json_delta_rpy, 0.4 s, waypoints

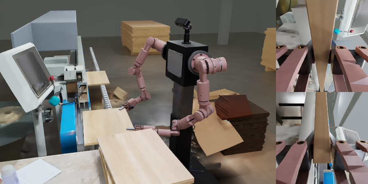R 391 -240 34, 79 62 -1, 0 1 100, 15. L 436 108 33, 88 -47 -1, 1 0 100, 15. Camera 935 1679 923, -32 -88 -34, -94 34 0

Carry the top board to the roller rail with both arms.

{"right": {"position": {"x": 7.7, "y": -0.8, "z": -4.7}, "rotation": {"roll": 0.1, "pitch": 0.8, "yaw": 0.1}, "grip": 0.00}, "left": {"position": {"x": 7.5, "y": -0.9, "z": -4.5}, "rotation": {"roll": -0.2, "pitch": 0.4, "yaw": -0.3}, "grip": 0.00}}
